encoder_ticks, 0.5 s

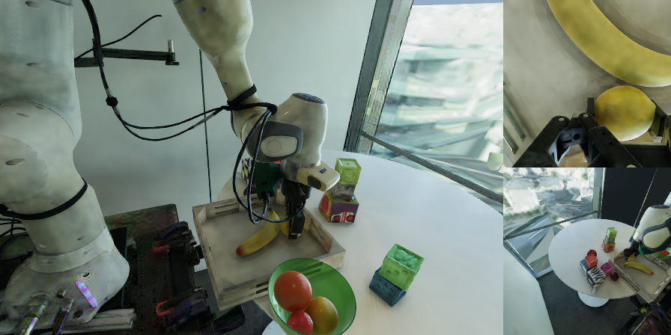R joints 0 15 -3 -142 3 157 16, 474 -29 33, 0 0 -100, 36 93 0, 57. Camera 183 -449 488, 33 81 -48, 93 -36 3
2049,2215,2010,428,2079,3831,2235,57

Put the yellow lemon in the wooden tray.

2048,2228,2011,438,2078,3839,2232,18
